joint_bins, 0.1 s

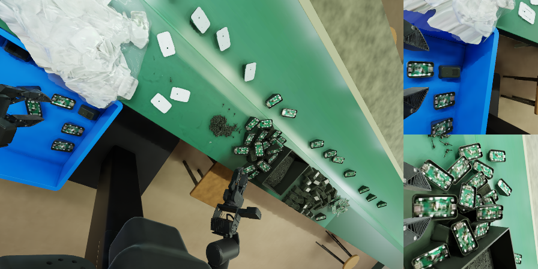R joints 65 -24 -8 -142 -38 14 -33, 243 -345 77, 75 -24 -62, -30 -95 0, 41. L joints 12 108 -68 -102 17 -38 -6, 84 396 43, 7 -56 -82, -99 -12 0, 56. Camera 350 312 714, -9 -50 -86, 60 -72 35

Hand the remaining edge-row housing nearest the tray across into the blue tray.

127 127 132 124 131 131 125 0 127 129 130 121 127 133 127 135
